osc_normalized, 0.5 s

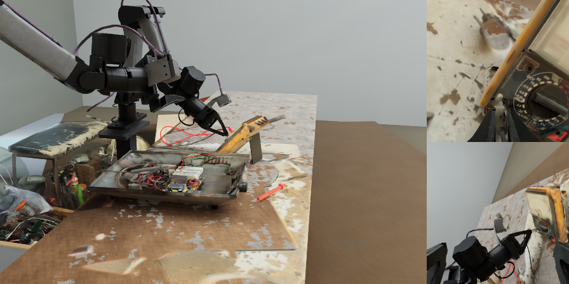R 320 20 260, 62 77 -13, 32 -40 -86, 88. L 390 257 63, 81 -16 -56, 7 -93 36, 9. Camera 671 -977 448, -23 92 -31, 97 25 0

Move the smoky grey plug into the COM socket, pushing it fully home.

[0.000, 0.000, 0.000, 0.000, 0.000, 0.000, -0.99, 0.002, -0.001, -0.005, 0.000, 0.000, 0.000, 1.00]
